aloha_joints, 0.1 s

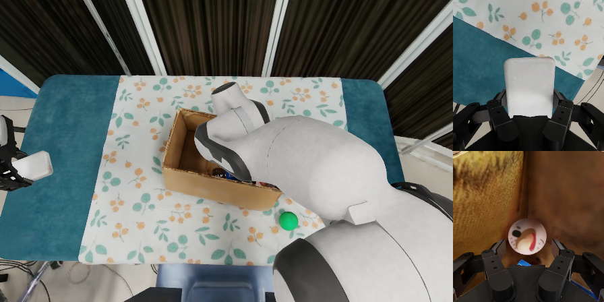R joints 17 36 4 -104 -13 102 126, 462 -113 68, -49 -38 -78, -61 79 0, 69. L joints 21 -5 11 -134 1 129 51, 414 516 242, -1 0 -100, -90 -43 0, 66. Camera 256 -13 839, 36 2 -93, 4 -100 -1
[0.365, -0.086, 0.198, -2.340, 0.024, 2.253, 0.887, 0.77, 0.303, 0.630, 0.078, -1.813, -0.220, 1.777, 2.199, 0.81]

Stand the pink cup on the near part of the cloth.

[0.365, -0.086, 0.198, -2.340, 0.024, 2.253, 0.887, 0.30, 0.302, 0.625, 0.075, -1.835, -0.226, 1.799, 2.201, 0.81]
